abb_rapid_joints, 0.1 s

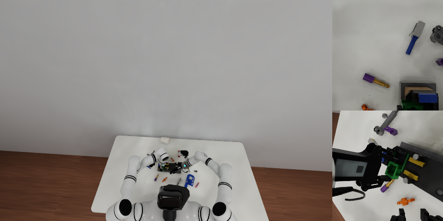R joints 55 92 -145 -53 -59 -57 -189, 309 -18 109, -17 62 -77, 30 -71 -64, 30. L joints -73 -106 138 56 -67 -78 -148, 356 80 87, 0 -1 -100, 100 -5 0, 39. Camera -51 22 1338, 66 3 -75, 4 -100 0
T_ROB_R: MoveAbsJ [54.7,91.8,-144.5,-53.4,-58.8,-56.7,-189.2], vmax, fine, tool0;
T_ROB_R: g_MoveTo 29.9;
T_ROB_L: MoveAbsJ [-73.3,-106.2,138.1,55.8,-67.0,-78.1,-147.7], vmax, fine, tool0;
T_ROB_L: g_MoveTo 39.2;

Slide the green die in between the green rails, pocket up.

T_ROB_R: g_MoveTo 30.2;
T_ROB_L: MoveAbsJ [-73.7,-106.4,137.8,54.2,-67.2,-77.9,-146.5], vmax, fine, tool0;
T_ROB_L: g_MoveTo 38.8;
